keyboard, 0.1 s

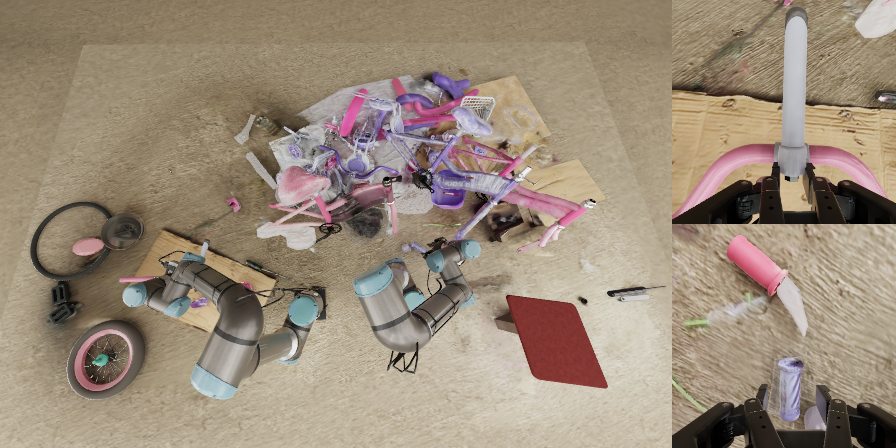R 482 1182 172, -16 98 13, -62 0 -79, 54. L -633 1140 50, 9 96 27, 95 0 -32, 27. Camera 1248, 2 97 25, 100 -2 0

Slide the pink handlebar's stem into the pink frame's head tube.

L> d1 r5 w7 e1 j1 x27
